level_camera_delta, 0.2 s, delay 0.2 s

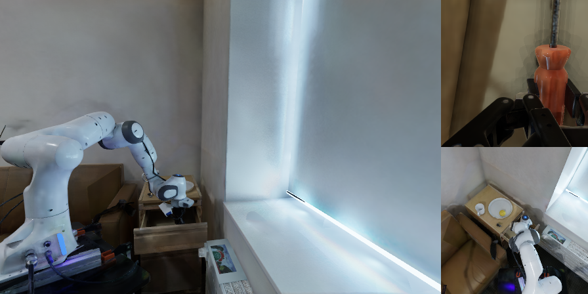R -234 670 1209, 0 100 0, -48 0 88, 30. Camera 553, 0 13 99, 100 -2 0

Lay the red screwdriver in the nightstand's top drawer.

R496498500499500501470
